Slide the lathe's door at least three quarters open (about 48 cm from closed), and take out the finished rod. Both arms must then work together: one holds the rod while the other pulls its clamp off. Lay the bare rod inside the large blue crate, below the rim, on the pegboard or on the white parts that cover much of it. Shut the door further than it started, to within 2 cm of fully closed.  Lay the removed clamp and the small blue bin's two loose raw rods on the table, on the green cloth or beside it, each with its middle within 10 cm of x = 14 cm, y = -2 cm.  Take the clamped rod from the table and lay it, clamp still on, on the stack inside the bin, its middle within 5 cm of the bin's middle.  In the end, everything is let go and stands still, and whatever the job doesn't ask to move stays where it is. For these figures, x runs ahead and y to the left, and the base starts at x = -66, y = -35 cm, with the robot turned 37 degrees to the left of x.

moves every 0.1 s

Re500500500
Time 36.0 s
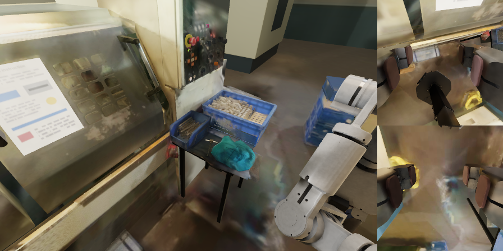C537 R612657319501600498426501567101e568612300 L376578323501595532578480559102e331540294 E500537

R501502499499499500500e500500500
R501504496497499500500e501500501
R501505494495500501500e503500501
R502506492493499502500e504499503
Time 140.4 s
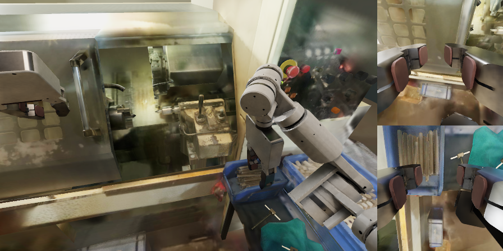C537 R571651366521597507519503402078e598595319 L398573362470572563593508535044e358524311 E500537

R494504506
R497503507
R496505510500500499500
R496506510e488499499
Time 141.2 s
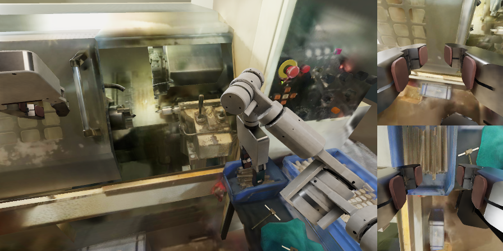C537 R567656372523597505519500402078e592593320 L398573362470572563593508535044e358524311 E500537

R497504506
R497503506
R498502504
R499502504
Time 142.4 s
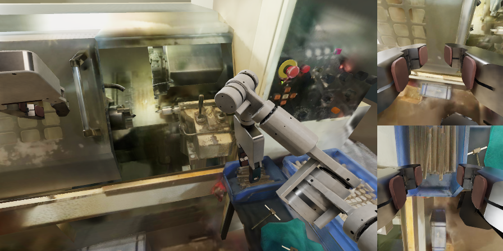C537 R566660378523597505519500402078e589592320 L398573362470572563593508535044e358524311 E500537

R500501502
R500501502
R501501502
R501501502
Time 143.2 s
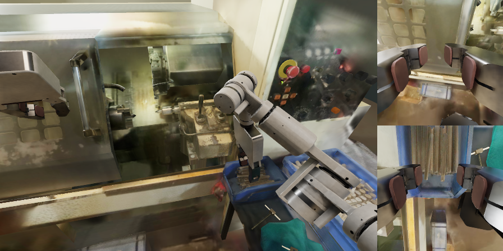C537 R566661380524597505519501402078e589592320 L398573362470572563593508535044e358524311 E500537

R500501502
R499502501
hold
hold
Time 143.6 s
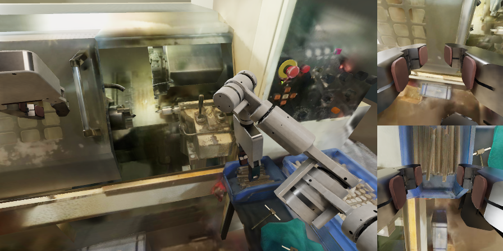C537 R566661381524597505519501402078e588592320 L398573362470572563593508535044e358524311 E500537

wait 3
R499501500499501500495
R499501500499501500495
R498501499500500500493
R499502500500500501495
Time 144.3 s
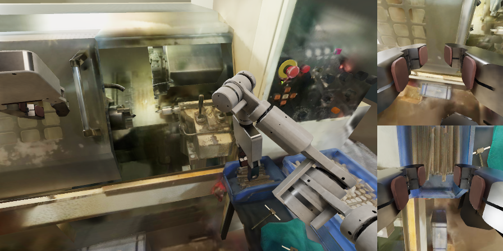C537 R566661381524597504518500402067e586592319 L398573362470572563593508535044e358524311 E500537

R499502500499501501493
R499502499499501501493
R498502499
R499502500499500500494
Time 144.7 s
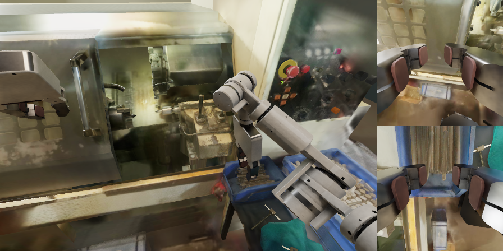C537 R566662381522597503517499401061e586592319 L398573362470572563593508535044e358524311 E500537

R499502499499500501495
R498502499
R498502500499501501500
R498502500
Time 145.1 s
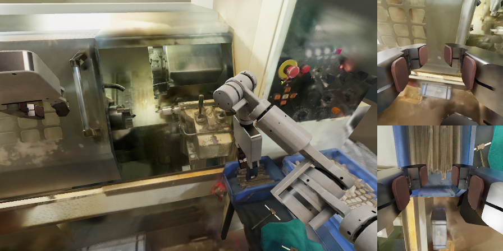C537 R565663380521598501516498401057e585592319 L398573362470572563593508535044e358524311 E500537

R498501499
R499501499
R499502499499501501500
R499502500
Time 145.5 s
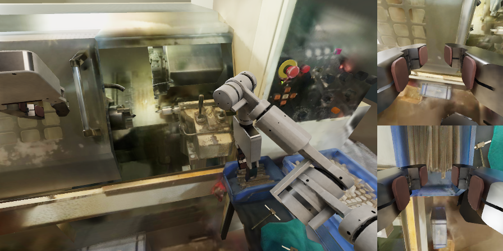C537 R565664380520598500516497401057e585592319 L398573362470572563593508535044e358524311 E500537

R499502500
R498502499499500501500
R498502499
R498501499499501501500
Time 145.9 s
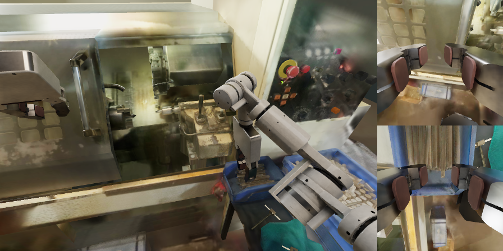C537 R564665380519598499516496401057e584592319 L398573362470572563593508535044e358524311 E500537

R499501500
R498502500
R498502499499500501500
R499502499
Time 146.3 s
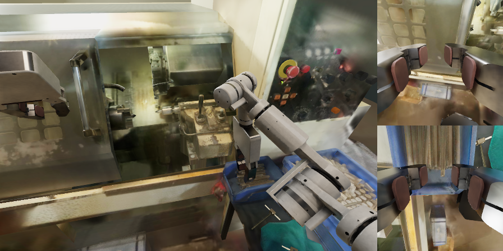C537 R563666380518598498515495401057e583592319 L398573362470572563593508535044e358524311 E500537

hold
R499501500500501501495
R499501500499501501495
R499502499499500501493
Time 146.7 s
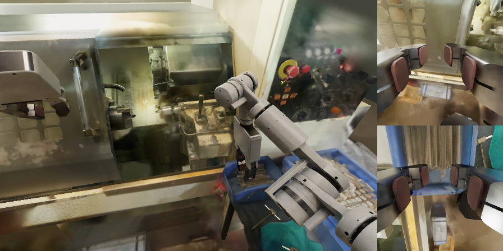C537 R564666380517598498514495401053e582593318 L398573362470572563593508535044e358524311 E500537

R497502499499500501493e501499500
R498502499499501501493
R499502499499501501493
R499502499
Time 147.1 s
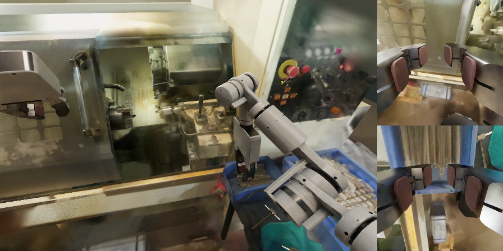C537 R563667379516599496513494401040e581593318 L398573362470572563593508535044e358524311 E500537

R499501500500500500495
R499502500499500501495
R499502500
R498501499
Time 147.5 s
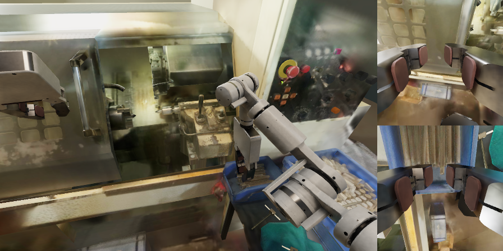C537 R562668379515599495513493401036e580593318 L398573362470572563593508535044e358524311 E500537

R497502499499501501500
R498502500
R498502499
R498502499499501501500
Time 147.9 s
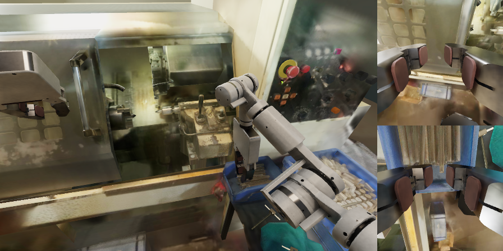C537 R562669379513599494512492401036e579593318 L398573362470572563593508535044e358524311 E500537

R499502500
R499502500
R498501499499500501500
R498501499
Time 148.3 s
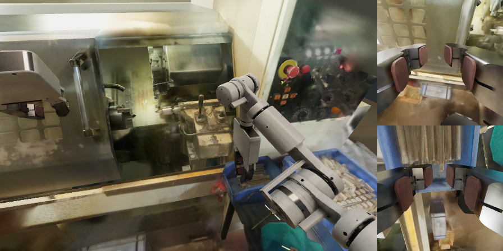C537 R561670379512599493512492401036e579593317 L398573362470572563593508535044e358524312 E500537

R499502500498501501500
R499502500
R499500499
R498501499
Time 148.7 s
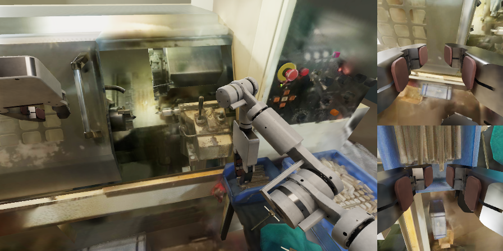C537 R563673379512599492512490401036e582594318 L400575362470572563593508536044e361525311 E500537

R499501499499500501500e508499502
Re509499503
R502501500500501500495
R500502500500501500495
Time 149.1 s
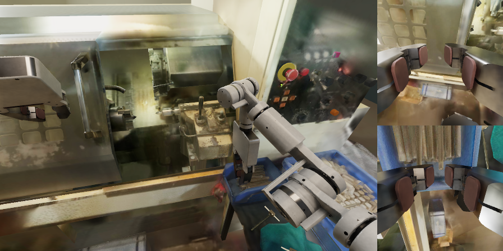C537 R563674379510599491512490401031e583594319 L400575362470572563593508536044e361525311 E500537

hold
R500501500
R500502500
R500502499e508498503
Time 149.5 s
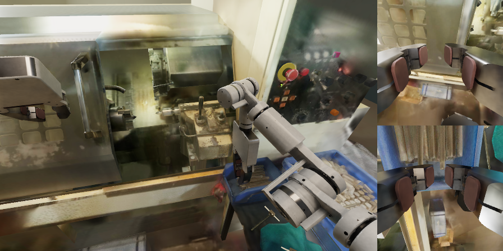C537 R562674379510599491512490401032e584594319 L400575362470572563593508536044e361525311 E500537

R501501499e510498503
R503501500
R501502501
R500502500
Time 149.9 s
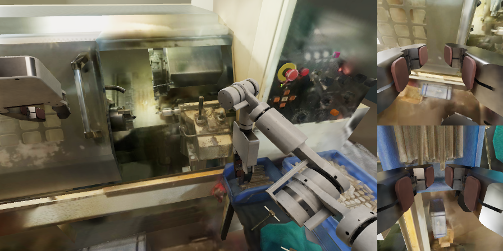C537 R563675380510599492512491401032e586594319 L400575362470572563593508536044e361525311 E500537

R500501499
R500502499
R500502499e507498502
R500502499e508497503
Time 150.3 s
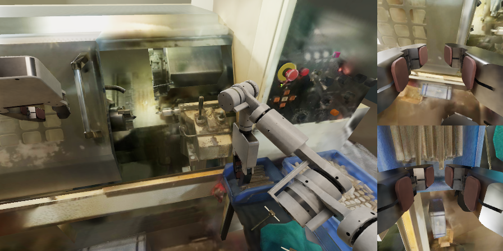C537 R563676379510599491512490401032e588594319 L400575362470572563593508536044e361525311 E500537

R503501501
R502501500
R501502500
R500502500
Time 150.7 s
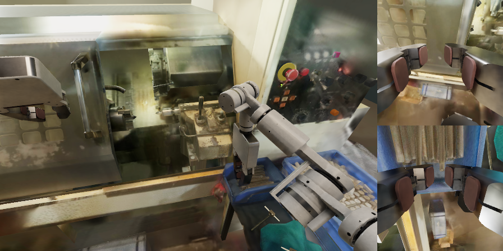C537 R563677379510599492512490401032e589594319 L400575362470572563593508536044e361525311 E500537

R500502499
hold
R500501499
R501502499e506498502
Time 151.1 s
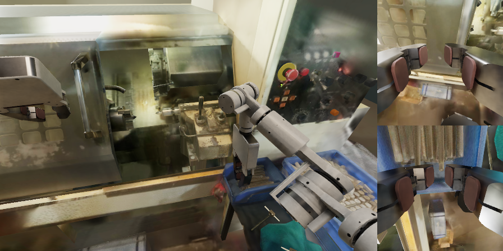C537 R563678378510599491512490401032e589595319 L400575362470572563593508536044e361525311 E500537

R501502500e507497502
R502502501
R500501500
R500501499
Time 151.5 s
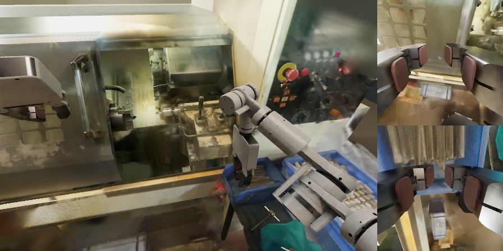C537 R564679379510599492512490401032e591595320 L400575362470572563593508536044e361525311 E500537

R501502499
R501502499
R500502499
R500502500
